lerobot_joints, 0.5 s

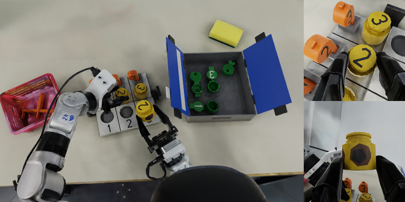R joints -24 -13 48 1 -2 -28 -26, 280 57 158, 74 48 47, 48 -87 13, 40. L joints -56 53 -39 27 -41 23 -43, 391 133 52, 49 -63 -60, -79 -62 1, 31. Camera 76 54 682, 41 -2 -91, -4 -100 0
{"right_j1.pos": -23.9, "right_j2.pos": -12.9, "right_j3.pos": 47.8, "right_j4.pos": 1.3, "right_j5.pos": -2.4, "right_j6.pos": -28.2, "right_j7.pos": -26.2, "right_grip.pos": 49, "left_j1.pos": -56.5, "left_j2.pos": 53.3, "left_j3.pos": -38.7, "left_j4.pos": 27.4, "left_j5.pos": -40.5, "left_j6.pos": 22.9, "left_j7.pos": -42.6, "left_grip.pos": 38}

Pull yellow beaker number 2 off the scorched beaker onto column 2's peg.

{"right_j1.pos": -23.9, "right_j2.pos": -12.9, "right_j3.pos": 47.8, "right_j4.pos": 1.3, "right_j5.pos": -2.4, "right_j6.pos": -28.2, "right_j7.pos": -26.2, "right_grip.pos": 0, "left_j1.pos": -56.3, "left_j2.pos": 53.4, "left_j3.pos": -38.6, "left_j4.pos": 27.1, "left_j5.pos": -40.6, "left_j6.pos": 23.5, "left_j7.pos": -42.7, "left_grip.pos": 54}
